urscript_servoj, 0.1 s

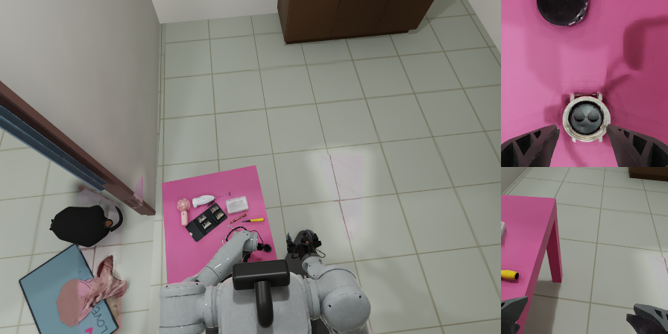R joints -138 -76 86 -108 9 4 -3, 254 -202 173, 80 11 -59, 14 -99 0, 79. L joints 87 -77 -39 -76 64 35 -63, 225 39 39, 1 0 -100, -99 16 -1, 36. Camera 23 14 1504, 40 -2 -92, -8 -100 -2
servoj([-2.4102, -1.3235, 1.5079, -1.8930, 0.1550, 0.0652, -0.0444]) # right
rq_move(0) # right
servoj([1.5123, -1.3489, -0.6834, -1.3265, 1.1231, 0.6031, -1.1015]) # left
rq_move(138) # left

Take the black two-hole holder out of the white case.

servoj([1.5144, -1.3548, -0.6908, -1.3093, 1.1154, 0.5964, -1.0941]) # left
rq_move(159) # left
